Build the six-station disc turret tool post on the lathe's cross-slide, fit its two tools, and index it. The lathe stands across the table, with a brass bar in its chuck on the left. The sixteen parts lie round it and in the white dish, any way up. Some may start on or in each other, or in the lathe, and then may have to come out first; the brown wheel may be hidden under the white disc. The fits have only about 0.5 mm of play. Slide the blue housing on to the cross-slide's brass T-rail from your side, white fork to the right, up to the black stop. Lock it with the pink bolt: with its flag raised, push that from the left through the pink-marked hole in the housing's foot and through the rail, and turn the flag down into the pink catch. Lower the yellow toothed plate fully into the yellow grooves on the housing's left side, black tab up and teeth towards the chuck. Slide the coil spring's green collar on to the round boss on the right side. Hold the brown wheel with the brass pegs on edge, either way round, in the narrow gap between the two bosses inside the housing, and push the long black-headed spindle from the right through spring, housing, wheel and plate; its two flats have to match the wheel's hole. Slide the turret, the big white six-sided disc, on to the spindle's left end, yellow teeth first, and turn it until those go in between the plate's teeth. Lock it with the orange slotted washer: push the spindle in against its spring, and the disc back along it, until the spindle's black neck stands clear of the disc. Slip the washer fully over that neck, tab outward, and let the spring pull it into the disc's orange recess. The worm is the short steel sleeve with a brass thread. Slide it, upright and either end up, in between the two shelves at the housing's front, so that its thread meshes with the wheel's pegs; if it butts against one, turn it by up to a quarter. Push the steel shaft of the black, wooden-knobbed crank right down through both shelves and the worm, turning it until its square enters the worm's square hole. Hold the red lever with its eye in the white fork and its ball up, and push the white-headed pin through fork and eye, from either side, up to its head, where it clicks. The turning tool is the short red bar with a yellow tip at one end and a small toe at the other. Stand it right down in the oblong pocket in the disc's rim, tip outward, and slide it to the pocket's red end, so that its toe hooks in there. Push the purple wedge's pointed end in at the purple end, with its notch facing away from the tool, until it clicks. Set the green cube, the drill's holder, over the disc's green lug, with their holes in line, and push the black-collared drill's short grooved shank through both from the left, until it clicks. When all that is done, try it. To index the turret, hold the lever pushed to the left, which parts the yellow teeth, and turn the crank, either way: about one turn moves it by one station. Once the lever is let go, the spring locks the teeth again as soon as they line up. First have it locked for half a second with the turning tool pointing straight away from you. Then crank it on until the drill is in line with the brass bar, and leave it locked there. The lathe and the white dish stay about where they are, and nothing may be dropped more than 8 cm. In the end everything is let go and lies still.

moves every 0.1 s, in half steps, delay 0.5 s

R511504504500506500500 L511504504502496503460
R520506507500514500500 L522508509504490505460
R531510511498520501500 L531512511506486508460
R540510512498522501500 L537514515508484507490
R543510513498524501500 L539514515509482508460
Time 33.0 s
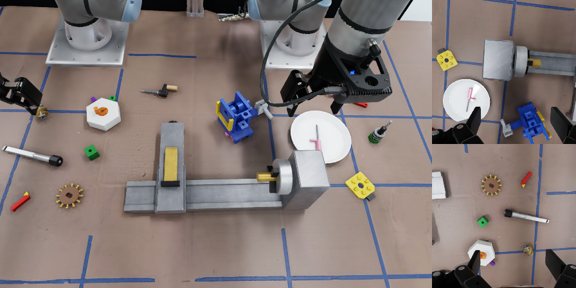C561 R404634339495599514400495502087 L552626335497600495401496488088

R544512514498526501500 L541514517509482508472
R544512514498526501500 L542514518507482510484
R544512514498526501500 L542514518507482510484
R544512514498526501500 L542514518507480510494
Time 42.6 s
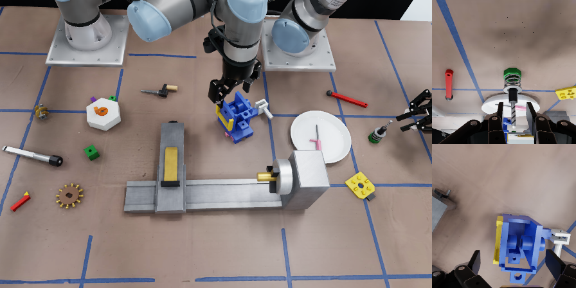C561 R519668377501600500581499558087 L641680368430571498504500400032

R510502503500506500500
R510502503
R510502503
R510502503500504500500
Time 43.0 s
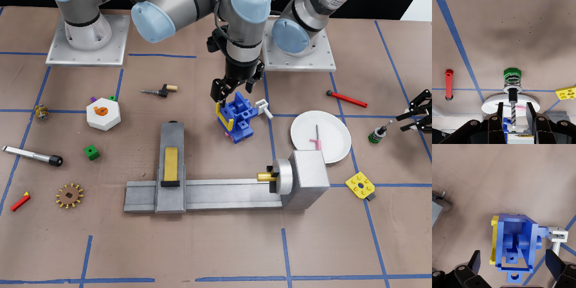C561 R521669378501600500583499555087 L641680368430571498504501400032

R510502503
R510502503500506500500
R510504503
R510504503
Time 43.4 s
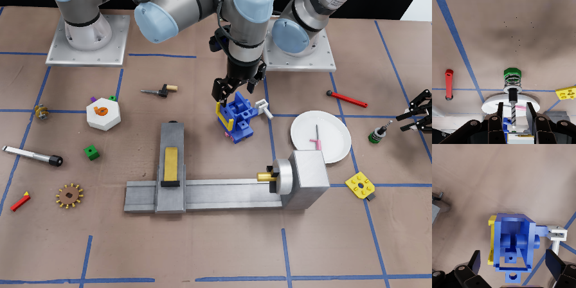C561 R522669378500600500584500554087 L641680368430571498504501400032

R510504503500504500500
R508502501
R506500501
hold
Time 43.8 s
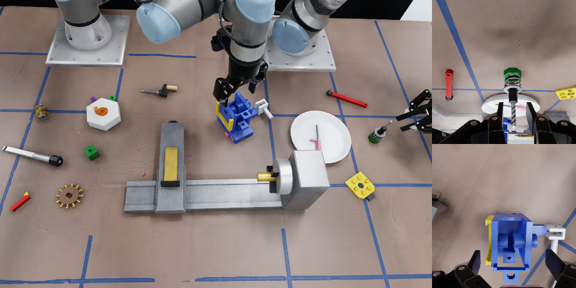C561 R523669378501600500585500552087 L641680368430571498504501400032

hold
hold
hold
R500510503 L493508500
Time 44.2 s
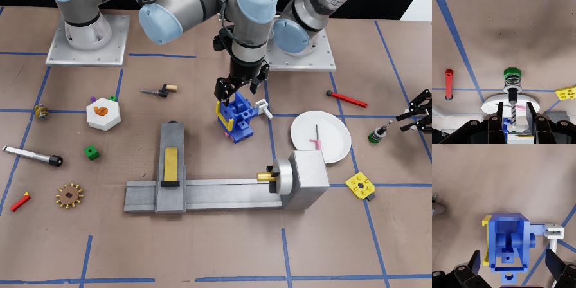C561 R524670378500600500586500551087 L641680368430571498504501400032

R499518506 L484516499
R499524506 L477524500500498500500
R498528507 L474526500
R498530504 L473526501
R498530504 L474524500
R497530502 L474524500
R498530501 L476522498
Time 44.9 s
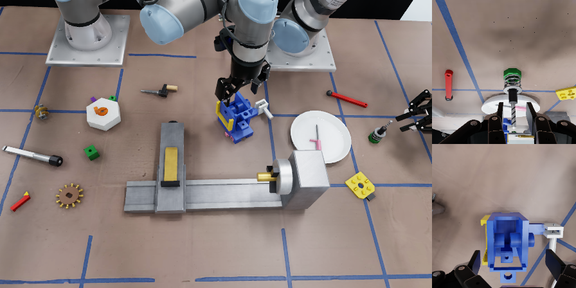C561 R524670379501600500586500551087 L640681368430571498503500400032

R498528501 L479520499
R498526501 L480520500
R498524501 L484516499
R498522501 L487512500
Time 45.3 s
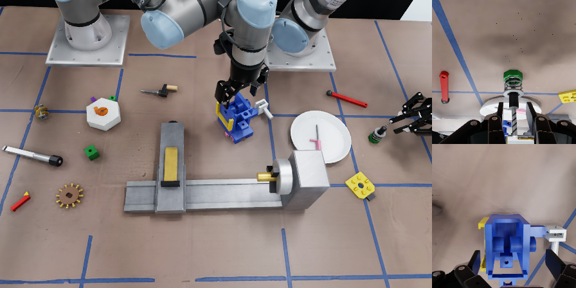C561 R524674379501600500586500551087 L637684368430571497504500400032

R498520501 L490510500
R498518501 L493508500
R498516501 L493506500
R498514501 L494506499
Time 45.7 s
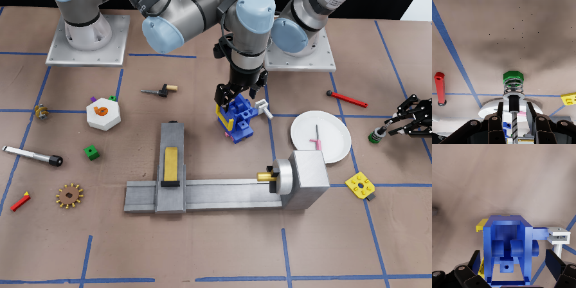C561 R524677379501600500586500551087 L635686368430571497504500400032

R498514501 L494506499
R498512501 L496504501
R498512501 L497504500
R498512501
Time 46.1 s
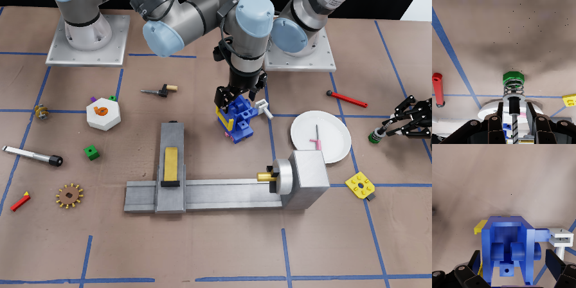C561 R524679379501600500586500551087 L634687368430571497504500400032

R498510501 L497502500
R498510501
R498510501
R500510500 L498502501
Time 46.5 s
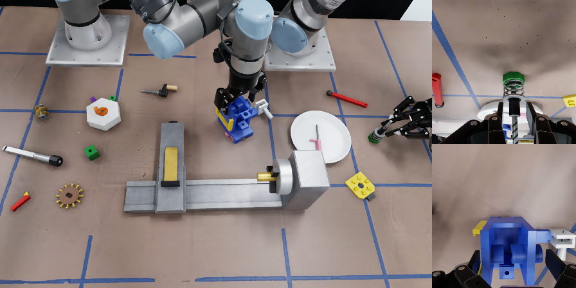C561 R524680379501600500586500551087 L633687368430571497504500400032

R500510500 L500502500500498500469
R500510500 L500500500500498500469
R497510500 L500500500500498500469
R497510500
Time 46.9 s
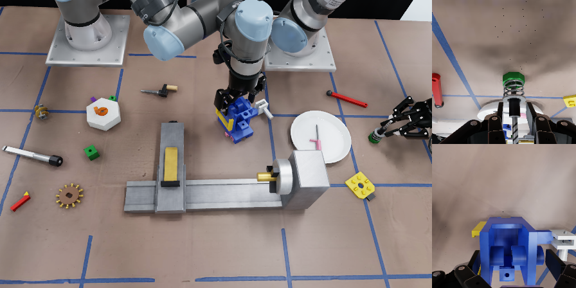C561 R524682379501600500586500551087 L633687368430571497504500400032

R497508500 L501500502500500500482
R497506500500500500460 L501500502500500500486
R498504501500500500460 L501500502500500500486
R498502501500500500460 L501500502500500500486
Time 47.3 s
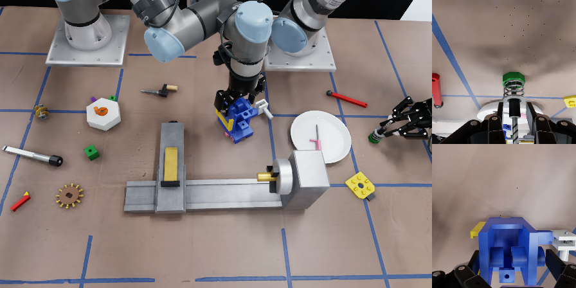C561 R524683379501600500586500551087 L633688368430571497505501400019

hold
R497502500500500500460
R498502501500500500460
R498500501500500500460
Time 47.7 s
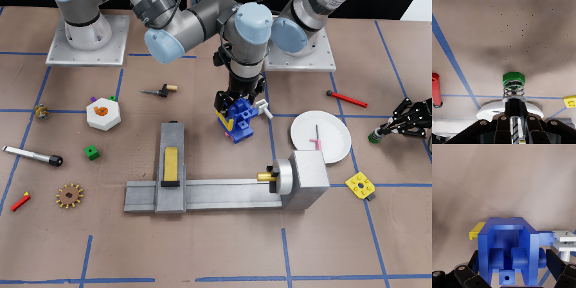C561 R524683379501600500586500551087 L633688368429571497505501400015

R498500501500500500460
hold
hold
hold
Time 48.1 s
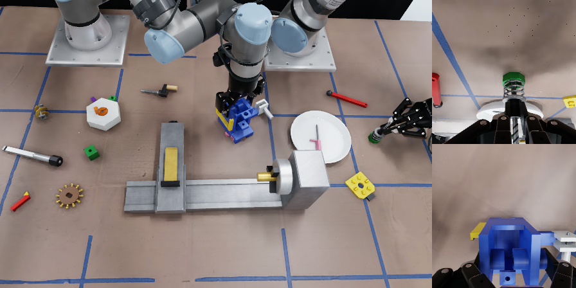C561 R524683379501600500586500551077 L633688368429571496506501400015

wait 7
R498490501 L500486500
R498478501 L500474500
R498466501 L500464500
R500456500 L502456499
R502448496 L502452499
R502446499 L502450499
R502446499 L502450499
R502446499 L502450499
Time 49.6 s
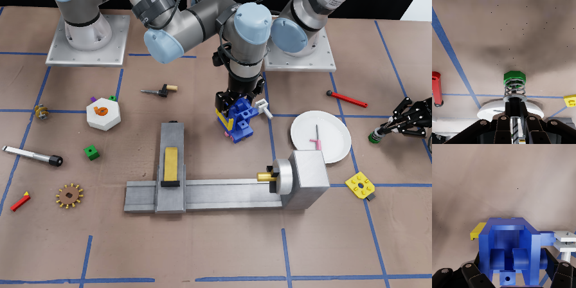C561 R524683380500600500586500551077 L633686368429571497505501400015

R500446497499496498490 L493456498495506496490
R498444497499492498490 L486460495491512495490
R496444495499490498490 L478466494487516493490
R495448496500490500490 L475470494485518494490
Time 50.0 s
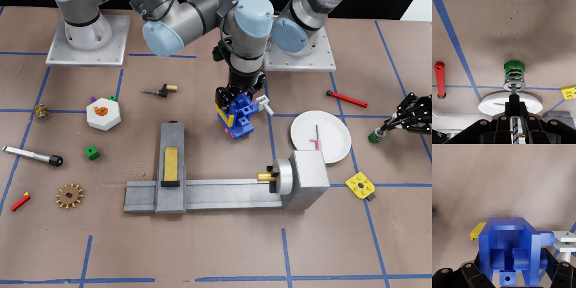C561 R524678380500600500586500551077 L633681368429571497505501400015

R490458493500482500490 L470482493481522492490
R484468492500474500490 L462492494478526491490
R480476490499466498490 L460500493475528491490
R484482492499470498490 L465504494480524493490
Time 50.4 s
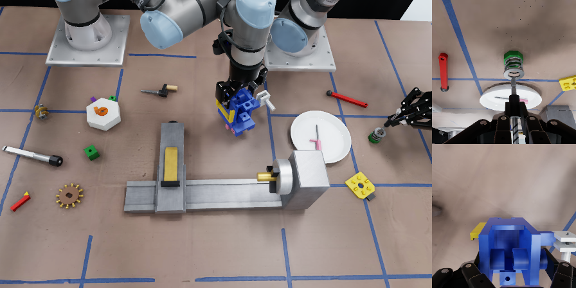C561 R523672379500600500585500552077 L632676368430572497503498400015

R481486492499468498490 L464506495478524491490
R480490493499466498490 L462508494478526491490
R478492491500464500490 L458508492475528491490
R481494492500470500490 L464506492481524492490
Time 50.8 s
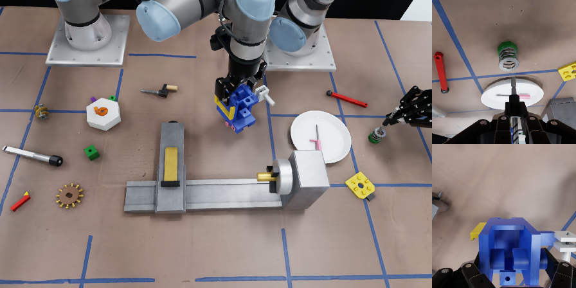C561 R522668379500600500581500559077 L628674367432574498493490401015

R481494492500468500490 L464508492478524491490
R478496491499466498490 L461508492478526491490
R478496491499462498490 L458510492475528491490
R481494492499470498490 L464508492480522493490
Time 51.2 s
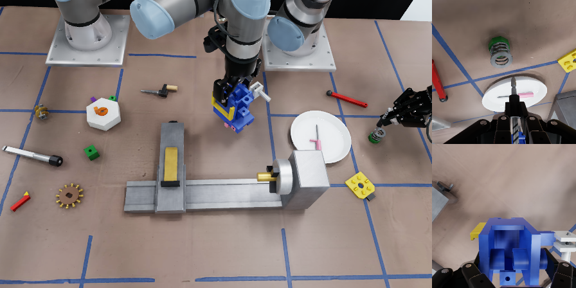C561 R519667378501600500572500570077 L624675367435576498482482403015

R481494492499468498490 L464508492478524491490
R480494490499466498490 L461508492478526491490
R478494491499462498490 L458508492474528490490
R482494493500470500490 L465506494480524493490
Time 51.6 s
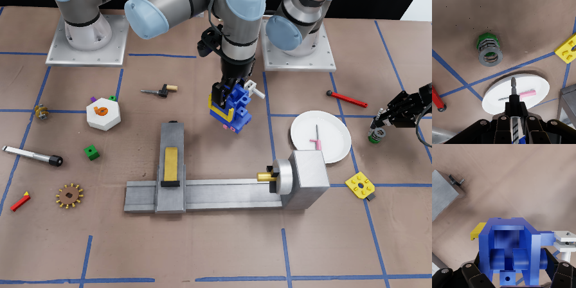C561 R517667377500600500561500579077 L619676366437578498471474408015

R481494492500468500490 L464508492478524491490
R481494492500466500490 L461508492478526491490
R477496490500464500490 L458510492475528491490
R481496492499470498490 L465508494481524492490
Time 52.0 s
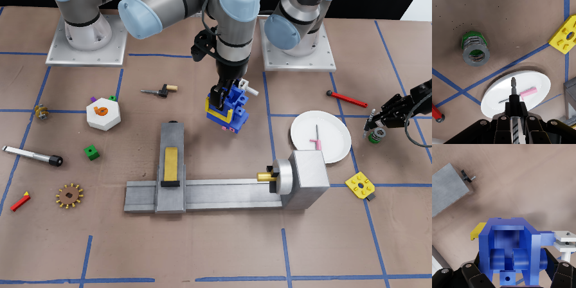C561 R514667376501600500549500587077 L615677365440580497461468414015

R481496492499468498490 L464508492478524491490
R480496490499466498490 L461508492478526491490
R478494491499462498490 L458508492475528491490
R481494492499470498490 L464506492480524493490
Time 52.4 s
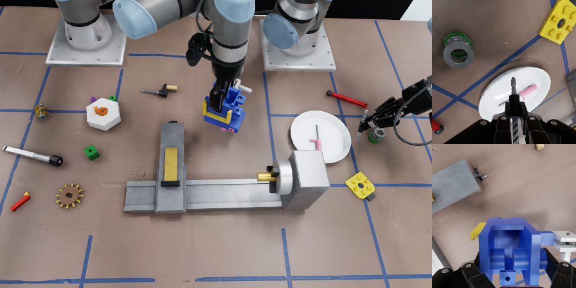C561 R512667375501600500537500593077 L610678364442582496451462422015

R481494492499468498490 L464508492478524491490
R481494492500466500490 L461508492478526491490
R478494491500462500490 L458510492475528491490
R481494492500470500490 L464508492480524493490
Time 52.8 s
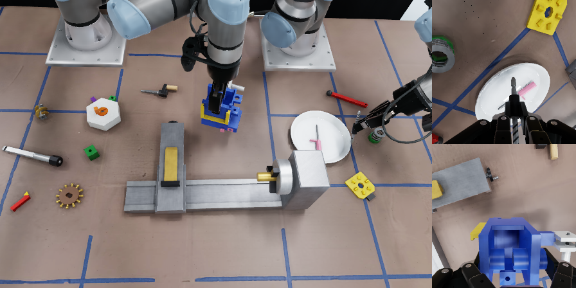C561 R509667374501600500523500597077 L606679364445583495441457431015

R480496493500468500490 L462508494478524491490
R478496491499466498490 L461508492477526490490
R477496490499462498490 L458508492474528490490
R481496492499470498490 L465506494480524493490
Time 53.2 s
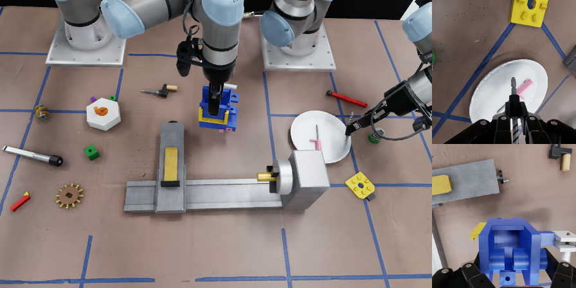C561 R507667373501600500510500600077 L602680363447585493433453442015

R481494492499468498490 L464506492478524491490
R481494492499466498490 L461508492478526491490
R478494491499464498490 L458508492475528491490
R482496493499470498490 L464508492480524493490
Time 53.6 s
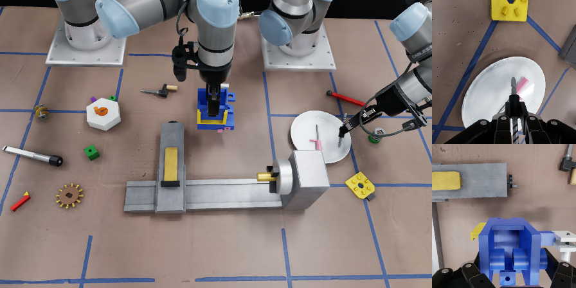C561 R504667372501600501495500600077 L597682362450586491426451454015

R481496492498468501490 L462508494478524491490
R480496490498466501490 L461508492478526491490
R479494489498462501490 L457508493475528491490
R481494492500470500490 L464506492481524492490
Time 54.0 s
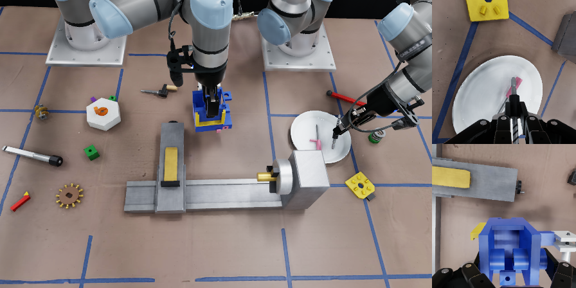C561 R502667371501600500481500598077 L593683361452587488420450467015

R481494492499468498490 L462508494478524491490
R478496491499466498490 L461508492478526491490
R477496490499462498490 L458508492475528491490
R481496492499470498490 L464506492480524493490
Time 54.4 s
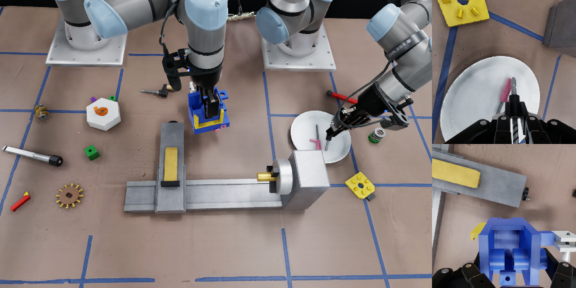C561 R499667370501600500468500595077 L589684361453587485415451480015

R481496492500468500490 L462508494478524491490
R481496492500466500490 L461508492478526491490
R478496491500464500490 L457508493475528491490
R482496493500470500490 L464506492480524493490
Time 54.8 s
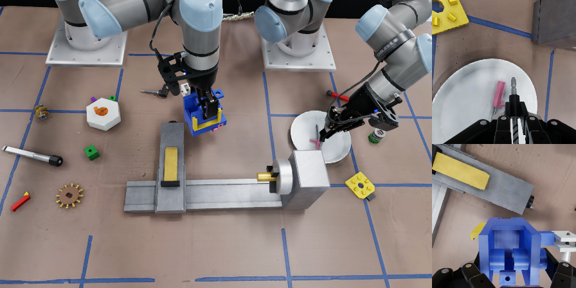C561 R497667369501600500455500589077 L584685360455587482412453493015

R480494493499468498490 L462506494478526491490
R478494491499466498490 L461508492478526491490
R477494490499462498490 L457508493475528491490
R481494492499470498490 L464508492480524493490
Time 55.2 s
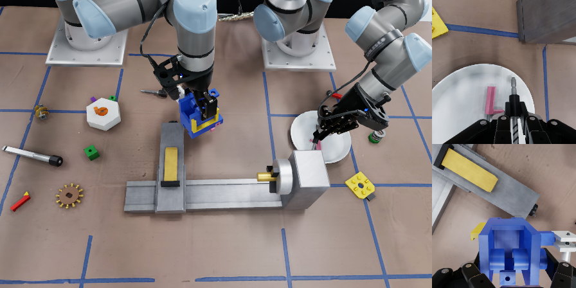C561 R494667368501600500443500582077 L580686359456587479410456507015

R481496492500468500490 L462508494480524493490
R480496490500466500490 L460510493478526491490
R477496490500462500490 L457510493475528491490
R481496492500470500490 L462508494481524492490
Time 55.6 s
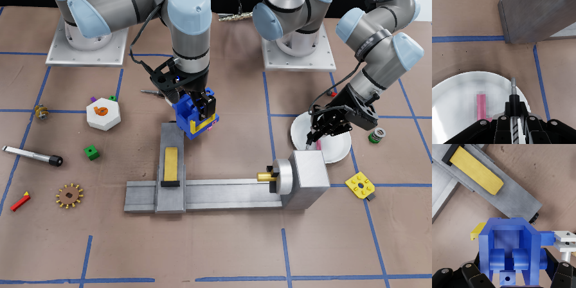C561 R492667367501600501432500573077 L575687358457587476410461521015

R480496493499468498490 L462508494478526491490
R480496493499466498490 L460508493478526491490
R478496491499464498490 L457510493475528491490
R483494491499470498490 L464508495480524493490
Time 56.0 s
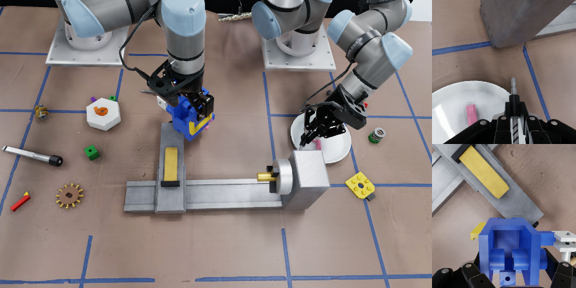C561 R489667366501600501422500563077 L571688357457586473412466533015

R481494492497468500490 L462508494480524493490
R480494490498466501490 L460508493478526491490
R477496490498464501490 L457510493477528490490
R481496492500470500490 L462508494481524492490
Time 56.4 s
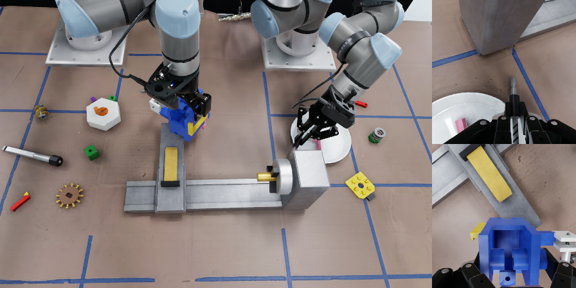C561 R487667365501600501414500551077 L566689357457585469415473545015

R481496492500470500490 L464508495480524493490
R482496493500470500490 L465508494481522495490
R482496493499470498490 L465508494481522495490
R482496493499470498490 L465508494482522493490
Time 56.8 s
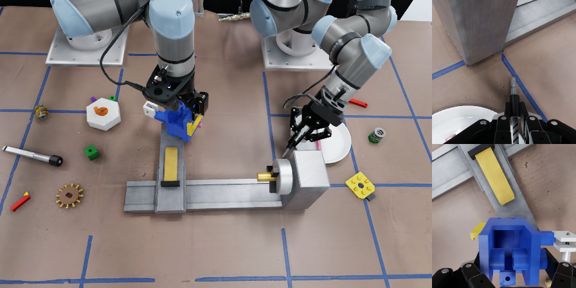C561 R484667364501600501408500539077 L562690356457584466420481556015

R485496494499476498490 L471506495485520494490
R487496493499476498490 L475508497486516495490
R487496493499476498490 L478510497489514496490
R487496493500476500490 L480512497489512496490
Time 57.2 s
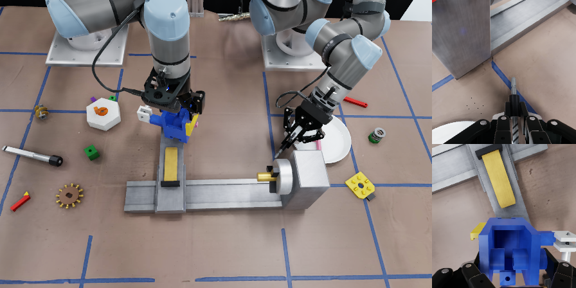C561 R482667363500600501404500527077 L558691355456582464425488565015

R487496493500476500490 L480514497490512497490
R488496494500478500490 L483514498490510497490
R488496494500480500490 L483514498493510498490
R489500496499484498490 L489512499494508499490
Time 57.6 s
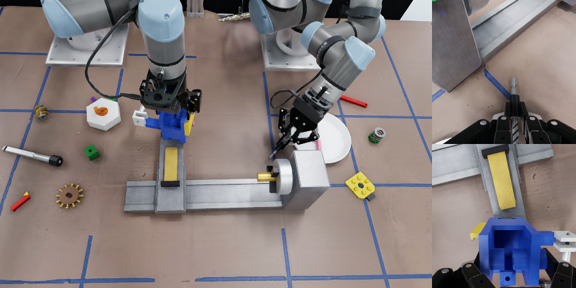C561 R480667362501600501401501516077 L555692355455581462430495571015

R492502496499488498490 L492510499
R495504496499492498490 L494510499
R496504495499494498490 L496508501
R498504494 L497508500
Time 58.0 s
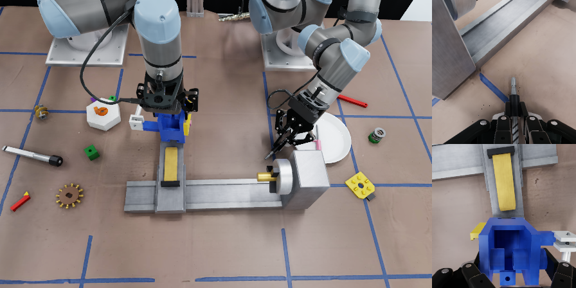C561 R478668361501600501400500507077 L553694354455580461433499574015

R499504496500496500490 L497508500
R499506496 L497506500
R498506497500496500490 L497506500
R498506497 L497506500
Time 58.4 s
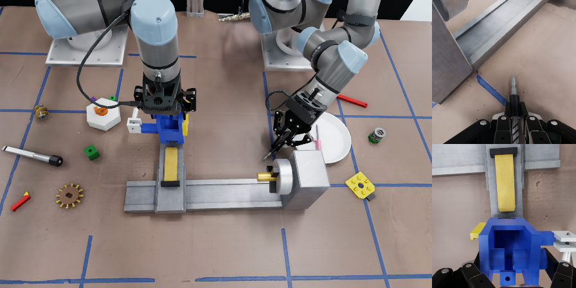C561 R477668361501600501400501502077 L552695354454580461435500576015

R498506497498496501490 L497506500
R498506497 L497506500
R499506496500496500490 L497506500
R499506496 L497506500
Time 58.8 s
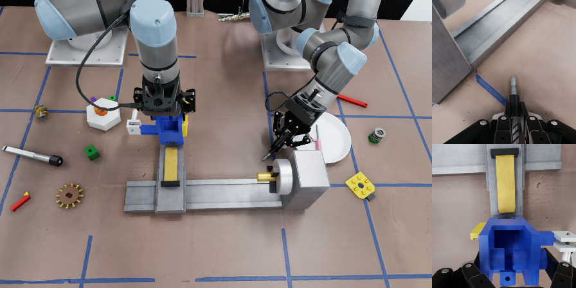C561 R477669360501600501400501500077 L552696354454580461435500576015

R500506497500496500490 L498506501
R500506497 L498506501
R500504497 L498504501
hold
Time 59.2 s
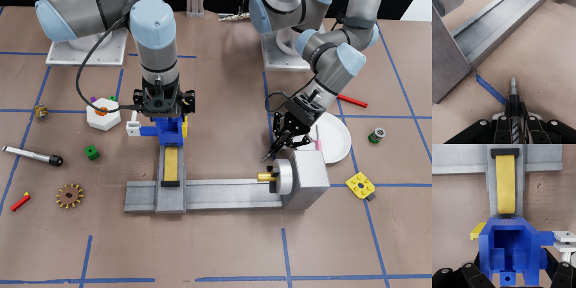C561 R477670360501600501400501499077 L552697354454580461435500576015

hold
hold
hold
R500500497 L498502501500500500514
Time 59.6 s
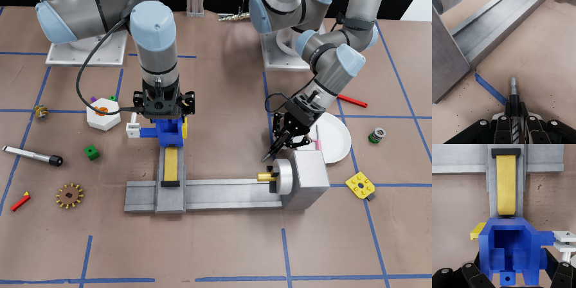C561 R477671360501600501400501497077 L552697354454579461435500576015

R499500496 L498500501500500500514
R500502493 L500500500500500500514
R500502490 L500500500502500499514
R500502490 L505490504502500499509
R501500492 L512480509
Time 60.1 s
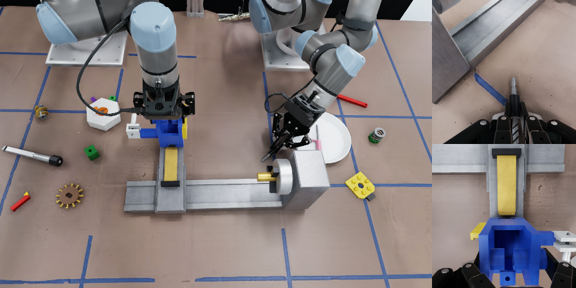C561 R477671360500600501400500497077 L552697354454579461435500576015

R501500492 L516470511
R501500494497498500490 L520466513
R501500494 L525466513496516495500
L530466512495530494500
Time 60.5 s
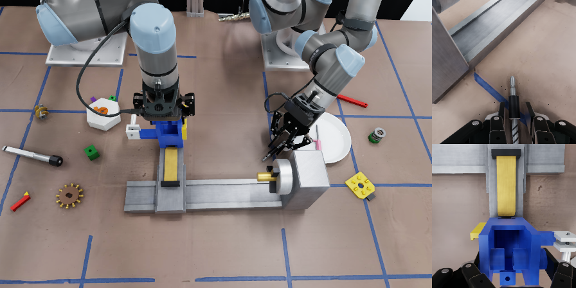C561 R476671359500600501400500497077 L552698355454580461435500576029

L525474509495530494500
R500500500500500500514 L525480503493540490500
R501500502500500500510 L524486499493546490500
R501500502500500500510 L526488498491554489500
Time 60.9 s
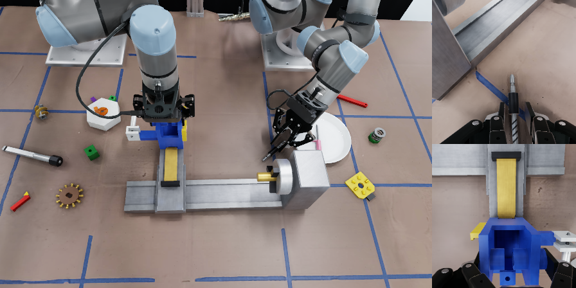C561 R476671358501600500400501497077 L554694356454580462436500576029

R501500502500500500510 L528490496492560486500
R501488502500500500510 L525492496492554486500
R500476503 L522492496493548488500
R498464501 L519492495493542490500
